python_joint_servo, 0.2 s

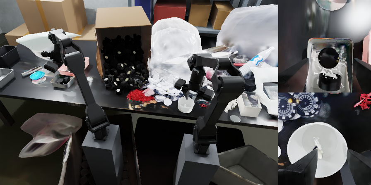R joints 10 82 55 -61 1 35, 235 -189 72, 4 -1 -100, -43 -90 -1, 36. L joints 42 126 114 -61 -18 -44, 337 599 114, 2 43 -90, 100 -3 1, 53. Camera -485 -30 714, 75 12 -65, 16 -99 0
right.servo_j([0.181, 1.430, 0.964, -1.060, 0.013, 0.619])
right.gripper.move(0.036)
left.servo_j([0.730, 2.191, 1.997, -1.059, -0.306, -0.766])
left.gripper.move(0.053)

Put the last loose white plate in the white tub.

right.servo_j([0.069, 1.413, 0.946, -1.038, -0.001, 0.419])
left.gripper.move(0.055)
